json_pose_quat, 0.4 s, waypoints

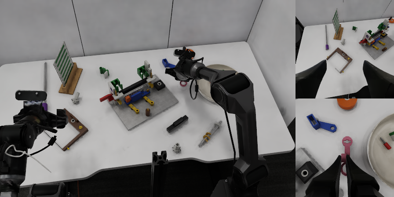R 479 -189 65, 49 -14 -86, -29 -96 -1, 8. L 197 283 295, 71 -10 -69, -13 -99 1, 73. Camera -291 43 1039, 57 -6 -82, -10 -99 0
{"right": {"position": [0.479, -0.189, 0.065], "rotation": [0.033, 0.955, -0.142, 0.260], "gripper": 0.008}, "left": {"position": [0.197, 0.283, 0.295], "rotation": [0.030, 0.918, -0.060, 0.391], "gripper": 0.073}}

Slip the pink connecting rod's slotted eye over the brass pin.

{"right": {"position": [0.393, -0.103, 0.132], "rotation": [-0.020, 0.966, 0.088, 0.243], "gripper": 0.000}, "left": {"rotation": [0.031, 0.918, -0.059, 0.390], "gripper": 0.072}}
